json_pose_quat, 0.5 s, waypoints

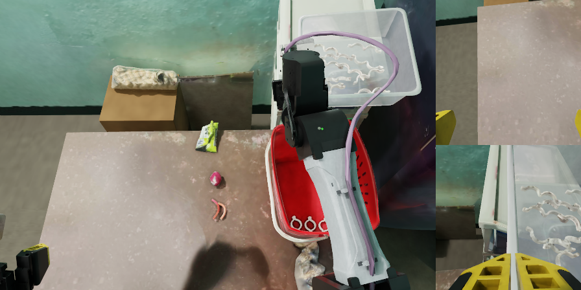R 591 -190 331, 84 -24 -49, -10 -95 30, 3. L 250 350 284, 66 -5 -75, -7 -100 1, 94. Camera 153 -1 864, 46 -2 -89, -1 -100 1
{"right": {"position": [0.591, -0.190, 0.331], "rotation": [0.157, 0.862, 0.027, 0.482], "gripper": 0.003}, "left": {"position": [0.250, 0.350, 0.284], "rotation": [0.015, 0.935, -0.031, 0.354], "gripper": 0.094}}

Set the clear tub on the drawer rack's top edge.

{"right": {"position": [0.630, -0.201, 0.291], "rotation": [0.170, 0.859, 0.017, 0.483], "gripper": 0.000}, "left": {"rotation": [0.015, 0.934, -0.032, 0.354]}}
